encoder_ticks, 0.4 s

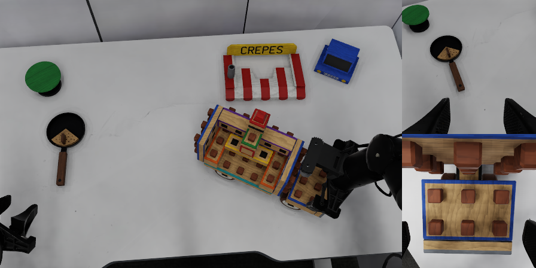R joints -4 83 -48 17 55 -75, 260 -268 124, 12 24 -96, 88 -47 -1, 99. L joints 38 46 -28 -51 58 82, 224 296 207, 70 -27 -66, -37 -93 0, 46. Camera 24 -13 940, 40 -2 -92, -6 -100 0
2002,2993,1499,2238,2670,1193,99,2483,2572,1728,1464,2710,2981,46

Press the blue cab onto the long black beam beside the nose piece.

2002,2990,1496,2236,2671,1198,99,2490,2582,1727,1463,2713,2987,46
